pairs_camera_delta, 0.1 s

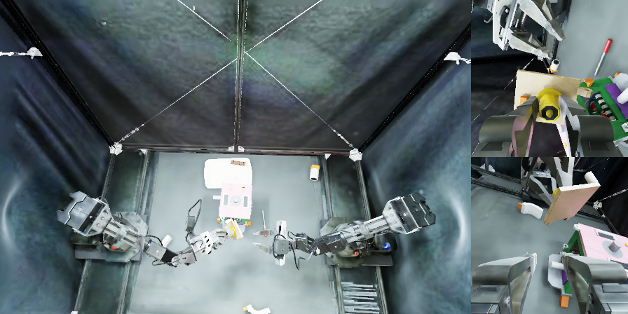R 76 304 1042, -91 0 42, 6 -99 14, 30. L -19 277 1014, 80 -29 52, -33 52 79, 21. Camera 1254, 2 -44 -90

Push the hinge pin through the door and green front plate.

R: position x=+14 y=+4 z=+33 rotation rx=+5.7 ry=+3.8 rz=-11.3 grip=+1 | L: position x=-4 y=-2 z=+4 rotation rx=-13.0 ry=+1.1 rz=-3.6 grip=-21
